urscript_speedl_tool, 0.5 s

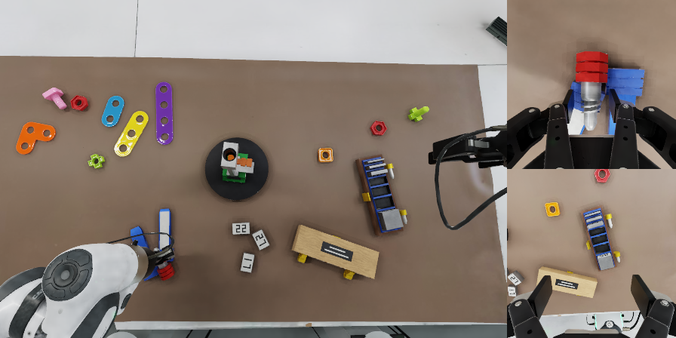R 367 433 84, -1 100 0, 100 1 -8, 88. L -243 732 -140, 6 99 -13, -90 -1 -43, 46. Camera 765, 2 99 16, 100 -2 0

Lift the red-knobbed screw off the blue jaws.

speedl(in_tool([0.000, 0.000, 0.000, 0.00, 0.00, 0.00]), a=5) # right
rq_move(0) # right
speedl(in_tool([0.001, 0.000, -0.001, 0.00, 0.00, 0.00]), a=5) # left
rq_move(122) # left
